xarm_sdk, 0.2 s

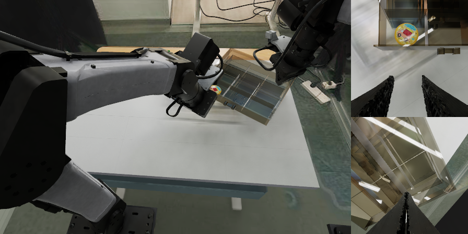R 395 -121 112, 10 5 -99, 42 -91 0, 3. L 311 106 91, 39 -25 -88, -53 -85 1, 48. Camera -55 123 558, 56 9 -82, 9 -99 -5
right.set_servo_cartesian([395.0, -120.6, 112.3, 180.0, -6.5, 25.0])
right.set_gripper_position(26)
left.set_servo_cartesian([310.8, 105.9, 91.1, 179.6, -28.0, -32.1])
left.set_gripper_position(433)

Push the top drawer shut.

right.set_servo_cartesian([383.4, -126.2, 85.3, 180.0, -1.8, 25.4])
right.set_gripper_position(18)
left.set_servo_cartesian([317.4, 100.6, 83.4, 179.4, -29.1, -31.5])
left.set_gripper_position(426)
